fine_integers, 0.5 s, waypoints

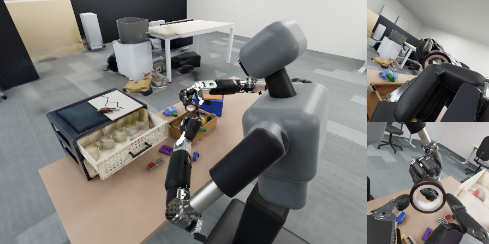R 360 10 233, -52 82 -25, 74 58 34, 52, tips 23 8 163, 10 71 151, -2 34 79, -16 33 80, -26 24 71. L 347 39 209, 64 -74 22, -72 -47 52, 0, tips -24 39 155, -10 47 144, 2 34 81, 17 33 81, 27 23 72. Camera -56 613 679, 49 -64 -59, -80 -61 0
36043,1046,23298,-6109,-18359,-9459,5195,2263,773,16292,965,7126,15124,-193,3398,7939,-1614,3330,7989,-2569,2432,7127,34729,3948,20904,14932,-2263,14303,0,-2399,3896,15513,-995,4721,14391,156,3385,8097,1699,3256,8059,2655,2332,7182

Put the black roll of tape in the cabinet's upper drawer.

36041,1034,23315,-6112,-18357,-9465,96,2263,765,16293,963,7086,15123,-193,3398,7939,-1615,3330,7988,-2569,2433,7125,33776,4408,22125,13892,-5587,15643,0,-2396,3842,15539,-994,4675,14370,155,3387,8093,1699,3256,8059,2655,2333,7182
